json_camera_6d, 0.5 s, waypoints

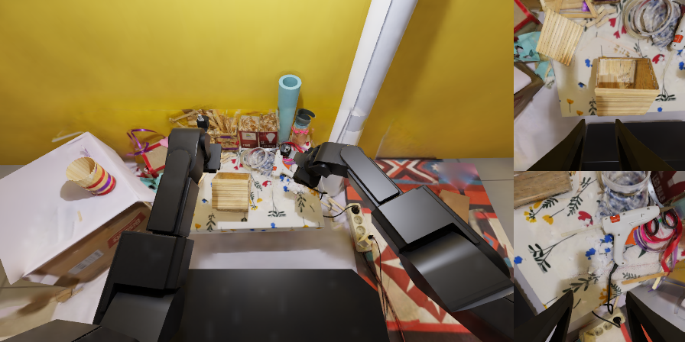R 139 9 725, -22 24 95, 45 -84 32, 53. L -137 -11 634, 2 29 96, 100 3 -3, 30. Base. Camera 777, -1 -50 -87
{"right": {"position": [0.139, 0.009, 0.725], "rotation": [-0.867, -0.493, -0.071, 0.449, -0.835, 0.317], "gripper": 0.053}, "left": {"position": [-0.137, -0.011, 0.634], "rotation": [0.033, -0.957, 0.289, 0.999, 0.026, -0.027], "gripper": 0.030}, "base": [0.000, 0.000, 0.000]}

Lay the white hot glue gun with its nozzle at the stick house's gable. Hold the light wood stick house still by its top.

{"right": {"position": [0.139, 0.010, 0.725], "rotation": [-0.867, -0.494, -0.071, 0.449, -0.835, 0.318], "gripper": 0.052}, "left": {"position": [-0.137, -0.011, 0.634], "rotation": [0.032, -0.957, 0.289, 0.999, 0.026, -0.026], "gripper": 0.029}, "base": [0.025, 0.003, 0.000]}
